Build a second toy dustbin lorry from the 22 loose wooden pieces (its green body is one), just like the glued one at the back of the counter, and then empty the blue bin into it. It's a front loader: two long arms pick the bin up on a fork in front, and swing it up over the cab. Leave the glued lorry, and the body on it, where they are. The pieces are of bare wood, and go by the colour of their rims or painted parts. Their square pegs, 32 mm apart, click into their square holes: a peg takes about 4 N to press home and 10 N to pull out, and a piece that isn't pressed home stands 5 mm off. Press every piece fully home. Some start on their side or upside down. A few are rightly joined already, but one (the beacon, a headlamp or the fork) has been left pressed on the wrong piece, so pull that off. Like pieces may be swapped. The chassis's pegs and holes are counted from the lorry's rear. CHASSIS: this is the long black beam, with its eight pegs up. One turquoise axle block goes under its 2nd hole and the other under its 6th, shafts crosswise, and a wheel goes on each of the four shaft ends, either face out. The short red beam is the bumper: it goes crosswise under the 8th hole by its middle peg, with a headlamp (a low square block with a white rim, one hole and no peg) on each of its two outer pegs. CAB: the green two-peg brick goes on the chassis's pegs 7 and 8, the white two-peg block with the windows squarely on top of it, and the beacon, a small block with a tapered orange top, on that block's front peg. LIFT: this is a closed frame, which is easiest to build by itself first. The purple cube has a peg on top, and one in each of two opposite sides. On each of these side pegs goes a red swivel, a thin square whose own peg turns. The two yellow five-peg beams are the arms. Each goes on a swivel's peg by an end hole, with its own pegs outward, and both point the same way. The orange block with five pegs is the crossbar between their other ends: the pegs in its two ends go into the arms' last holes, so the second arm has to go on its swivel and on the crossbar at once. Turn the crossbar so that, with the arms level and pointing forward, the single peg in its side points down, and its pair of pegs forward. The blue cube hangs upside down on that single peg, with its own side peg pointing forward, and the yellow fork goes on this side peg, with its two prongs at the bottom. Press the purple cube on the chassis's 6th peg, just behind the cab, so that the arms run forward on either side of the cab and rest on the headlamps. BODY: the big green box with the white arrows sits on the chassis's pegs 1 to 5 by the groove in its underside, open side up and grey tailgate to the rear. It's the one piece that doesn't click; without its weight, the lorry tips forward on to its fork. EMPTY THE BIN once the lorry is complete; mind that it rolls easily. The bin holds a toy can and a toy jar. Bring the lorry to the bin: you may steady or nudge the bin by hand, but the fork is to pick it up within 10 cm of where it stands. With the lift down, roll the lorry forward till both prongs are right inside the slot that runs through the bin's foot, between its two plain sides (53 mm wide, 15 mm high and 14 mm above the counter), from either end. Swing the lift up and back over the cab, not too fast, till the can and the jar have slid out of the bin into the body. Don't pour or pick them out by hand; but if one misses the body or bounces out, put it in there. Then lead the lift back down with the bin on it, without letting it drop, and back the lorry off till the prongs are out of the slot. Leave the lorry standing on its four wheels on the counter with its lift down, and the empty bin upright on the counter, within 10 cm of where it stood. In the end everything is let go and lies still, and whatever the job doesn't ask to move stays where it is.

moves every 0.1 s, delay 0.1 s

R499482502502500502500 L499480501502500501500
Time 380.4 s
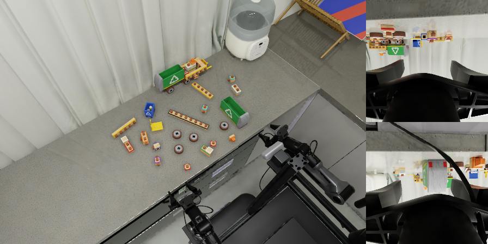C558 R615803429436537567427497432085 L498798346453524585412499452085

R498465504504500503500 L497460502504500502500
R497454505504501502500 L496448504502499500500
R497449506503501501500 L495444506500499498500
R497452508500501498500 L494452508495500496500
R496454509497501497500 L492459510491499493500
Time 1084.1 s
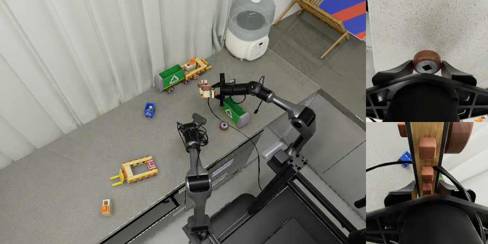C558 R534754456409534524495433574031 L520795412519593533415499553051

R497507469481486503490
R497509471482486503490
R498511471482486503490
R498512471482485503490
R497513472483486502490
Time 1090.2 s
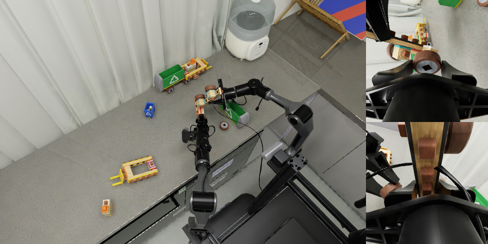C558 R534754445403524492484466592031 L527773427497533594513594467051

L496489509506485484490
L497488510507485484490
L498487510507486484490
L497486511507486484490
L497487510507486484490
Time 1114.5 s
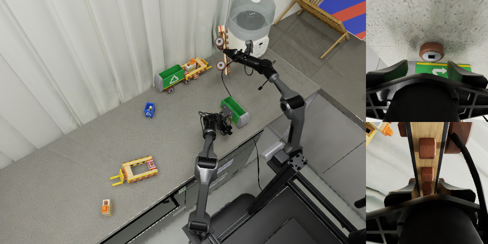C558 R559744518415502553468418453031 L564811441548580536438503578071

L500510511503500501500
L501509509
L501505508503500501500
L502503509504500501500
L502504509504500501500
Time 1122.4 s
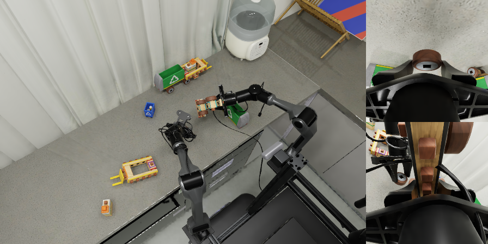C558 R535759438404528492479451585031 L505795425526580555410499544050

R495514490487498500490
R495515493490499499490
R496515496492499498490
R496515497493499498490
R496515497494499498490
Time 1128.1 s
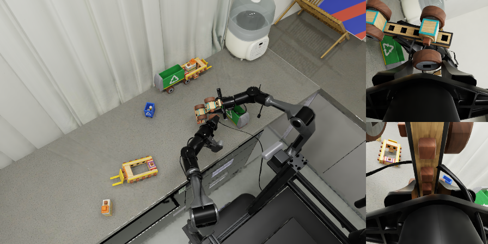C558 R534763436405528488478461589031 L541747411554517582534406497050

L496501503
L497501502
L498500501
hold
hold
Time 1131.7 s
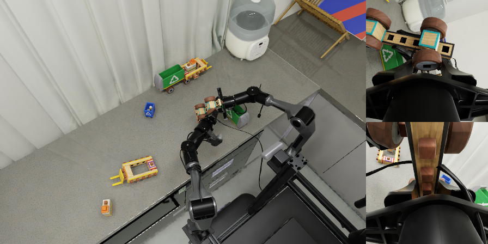C558 R534763437405528489478461589031 L540747418552517584535406497050

L503510502509496499490
L503509503514494500490
R500499498 L504508502516493500490
R500498498 L504506502516493500490
R500498498 L504506502517493500490
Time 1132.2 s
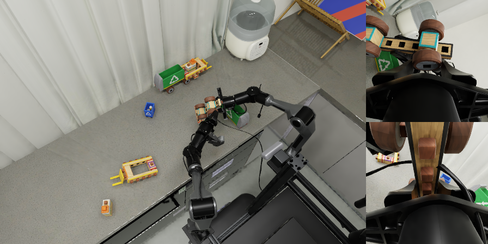C558 R534764437405528490479461590031 L540748420543501590535408484050

R500498498 L504506502517494500490
R500498497 L504505501518495500490
R500497497 L504504500513499497490
R500497497 L504503498509503494490
R500497497 L504502497503501502490
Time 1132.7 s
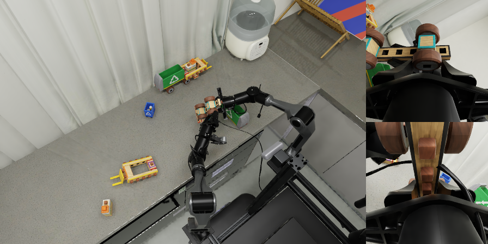C558 R534764438405528490479461590031 L540748421536483592534411470050

R500497496 L503500496500497511490
R500497496 L502499496500499508490
R500497497 L501497496501502501490
R500498498 L501496496503504498490
R500498498 L503496496503504499490
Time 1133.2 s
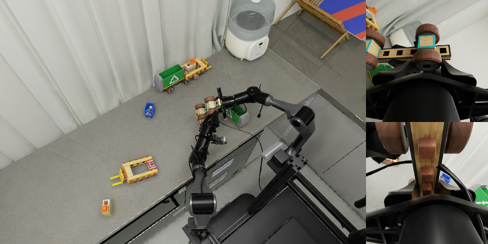C558 R534764437405528490479461590031 L540748421535487593538412473050

R500498498 L503497496503503500490
R500498498 L503497496504503501490
R500498498 L503497496504503501490
R500498498 L503497496504503501490
L503498497503503500490
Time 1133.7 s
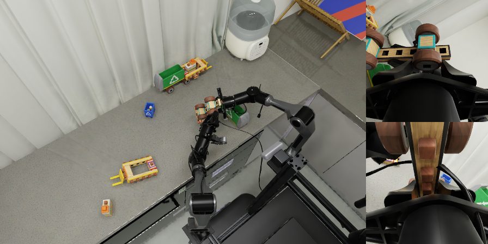C558 R534763437405528489478462590031 L540748421536485592538412471050

L503499497
L502499498
hold
R500501502
R500501502
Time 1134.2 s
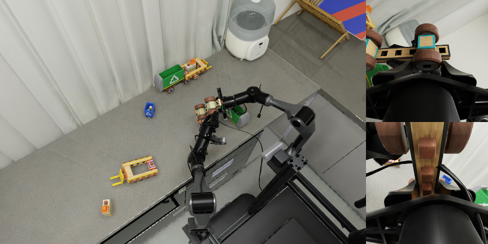C558 R534763436405528489478461590031 L540748420537484591537412469050

R500501502
R501504496502498499490 L495496503501499496490
R502506490503495498490 L490492506502499492490
R503508486503493498490 L486490506503498489490
R504509482504491497490 L484488506503498487490
R503508483503492498490 L485489505504496495490
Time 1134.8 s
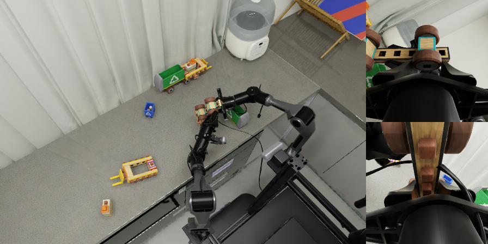C558 R534763436405528488477461589031 L540747421538480590530410467050

R503507483503492498490 L486491505505494501490
R503507483503491498490 L486488504502490503490
R503507483503492498490 L487485503498487503490
R503508482503492498490 L487487503495490506490
R502509482503492498490 L487489503493496509490
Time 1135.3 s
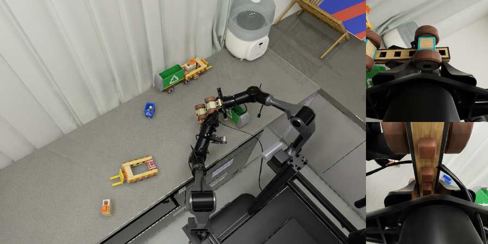C558 R535763436405529488477461589031 L541747421534484593537412471050

R502508483503492498490 L486489504499497503490
R502508483503492498490 L486489504504497495490
R502508483504491498490 L486489503506497491490
R502508483504491499490 L486489503505498490490
R501505489503495500490 L492494501503498495490
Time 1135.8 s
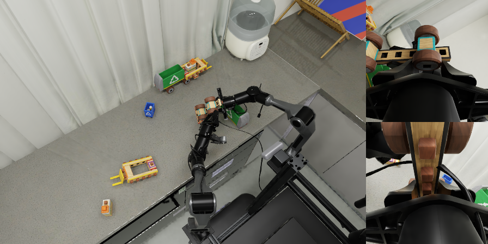C558 R535763436405529488477461589031 L540747421537484592536412470050

R500503495501498500490 L497497500501499500490
R500504496 L497497500
R499502500500500500490 L499499500500500501490
R499501503499502501490 L502501499500501501490
R499500506499503501490 L504502498500502501490
R499499509498505501490 L505504498
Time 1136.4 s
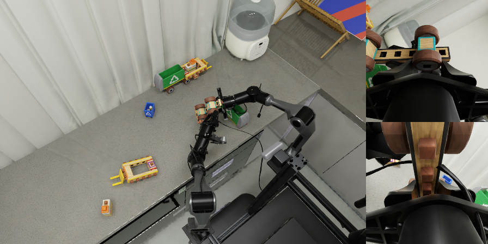C558 R534763436405528488477460589031 L540747421537482591535412469050

R499499512497506501490 L506506498500503501490
R499499514497507501490 L508507497499504501490
R499499515497508501490 L508508497499503501490
R499499515497508501490 L508508498499501506490
R499500515496508500490 L507509499499499512490
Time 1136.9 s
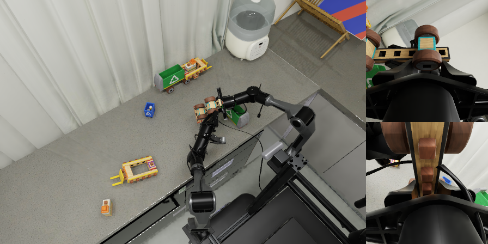C558 R534762436404527488478459589031 L540747420538481590535412467050

R500500515496507500490 L508508499498500508490
R500499515496507500490 L508507499496501503490
R500499515495507500490 L508507499497502501490
R500499514496507500490 L508507499497502501490
R500499512496506500490 L509507498497502502490
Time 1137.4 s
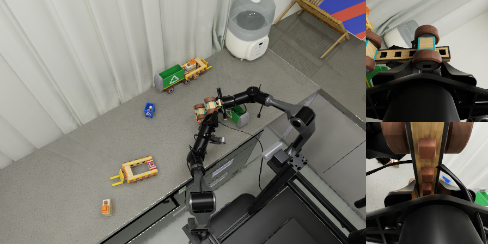C558 R534763436404527489478459589031 L540747420538482591538413468050

R500498511497506501490 L509507498497502502490
R500498511497505501490 L509506498497502503490
R500498510498504501490 L510506498498502503490
R501497509499503500490 L509506498498502502490
R501497508499503500490 L509506497498502502490
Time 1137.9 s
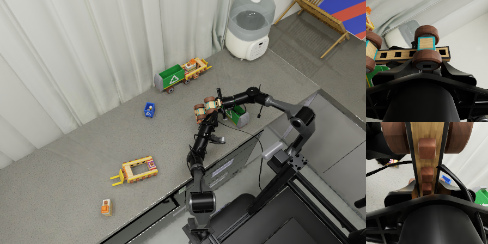C558 R534763436404527489479461590031 L540747421537483591538413469050

R500497508499503500490 L509506497499502502490
R500497508499503501490 L509506497499502502490
R500497508 L509506497499502502490
R500498507 L509506497499502502490
R500498507 L509506497499502502490
R500498507 L509506497498502502490
R501498507 L509506497498502502490
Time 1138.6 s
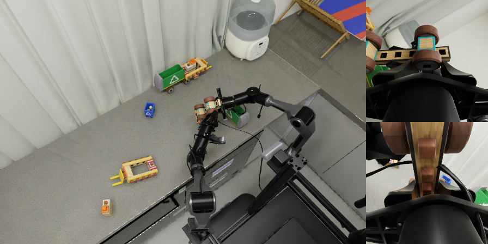C558 R534763436404527489479461590031 L540747421537483591538413469050

R501498507 L509506497498502502490
R501499507 L509506497498502502490
R500498506 L509506497499502502490
R500498506 L509507496499502502490
R500498506 L509506496499502502490
R500498506 L509506496499502502490
R500498506 L509506496499502502490
R500499506 L509506496499502502490
R500498506 L509506496499502502490
R500498506 L509506496499503502490
R500499506 L509506496499503502523
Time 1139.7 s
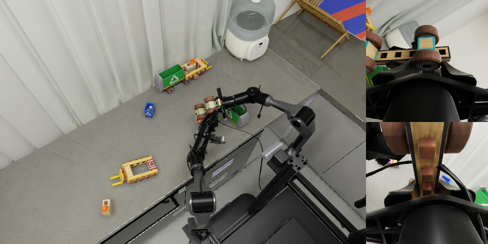C558 R534763436404527490480462590031 L540747421537484591538413469052

R500499506 L509506496498502501523
R500499505 L508506497499502501517
R500508487506493498490 L498496500
R499512476506489496490 L494490501503498499500
R499511477505490497490 L494490501503498499500
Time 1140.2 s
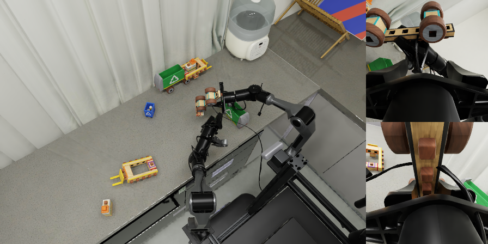C558 R534760444403524499491465593031 L544752420541489591540413471071

R500509483503493497490 L495490500503499499500
R500507491502496498490 L495491500
R501505497 L497492500
R501502500 L499494499
L500496499
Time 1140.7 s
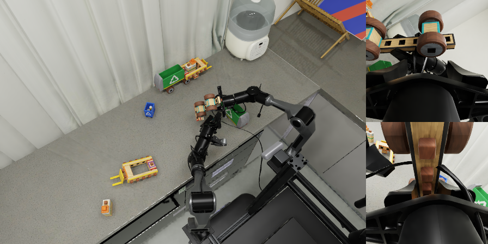C558 R533762439404526493483462591031 L542750420540487591540413470071

L500497499
hold
hold
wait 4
L496503490
L491505479
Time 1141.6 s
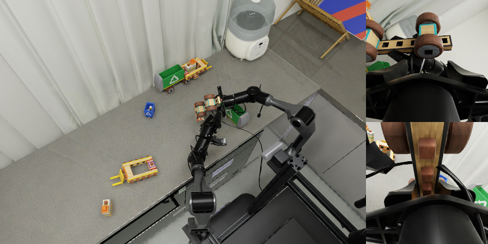C558 R533762439404526493483462591031 L542749419540486591539413469071

L487505469498499499500
L486505464496498497500
L482500465493495492500
L479498468491492488500
L482504481490493490500
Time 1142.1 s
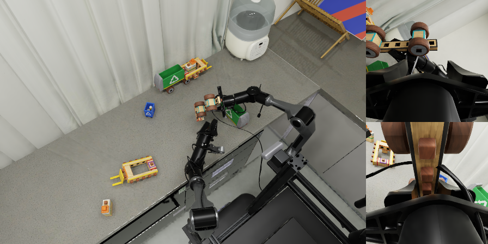C558 R533762439404526493483462591031 L535743404534482592534411470071

L478509484488491488500
L472512482487488485500
L477515488488490488500
L474517487489490486500
L470518484489489484500
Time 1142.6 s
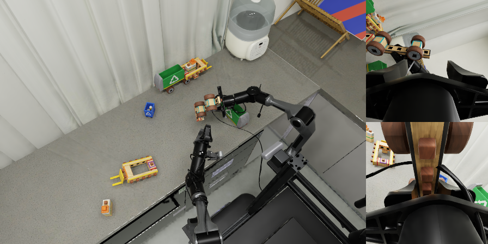C558 R533762439404526493483462591031 L526739393518483597519404480071

L477519489490491488500
L475520489490490486500
L472522486489489484500
R499498499506496499490 L466523482489487481500
R498495498513491498490 L464524481489486479500
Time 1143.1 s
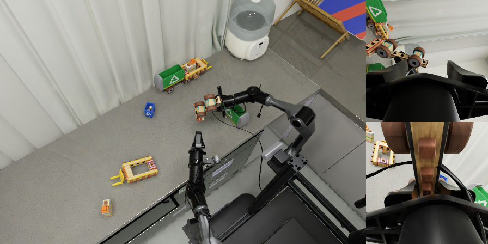C558 R534762439404527493483462591031 L517738384502484599503401484071

R496495495518487498490 L464525482490486479500
R493499493520485498490 L465526482491486479500
R491505492520485497490 L465527483492486479500
R490509491520486497490 L466528484492486479500
R489510490519487497490 L468527486492486480500
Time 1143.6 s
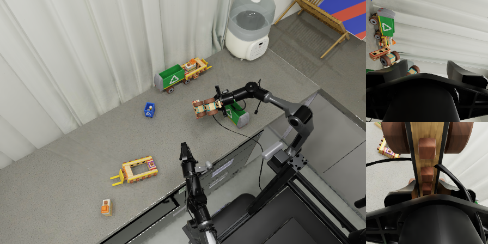C558 R532761437407533483466441573031 L504738370478486597478404481072

R489509491518488498490 L470528490492488482500
R490508493515490498490 L475527494492490485500
R490508494514490499490 L479525497492492488500
R490508495514491499490 L482524500492493490500
R490507495513492499490 L483522502492494492500
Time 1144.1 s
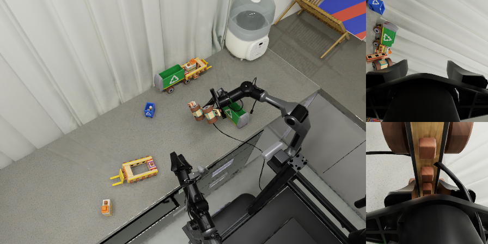C558 R530764433412540476453429553031 L496741363463491593461411476072

R492505497510495499490 L487520504492496494500
R492505498509495500490 L488518505493496495500
R492505499509495500490 L488517505493496496500
R491505499510495500490 L488516504493496495500
R491505498511495500490 L488516504493496495500
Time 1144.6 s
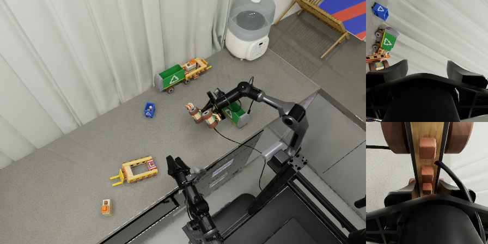C558 R529766430415545472447425541031 L493743361458494590456414474072

R491504498510496500490 L489516504493496496500
R492502500507497501490 L490515506493497498500
R493501502504499501490 L492514508493498499500
R494500504503500502490 L494514509493499499500
R494500504503501502490 L494514509493500500500
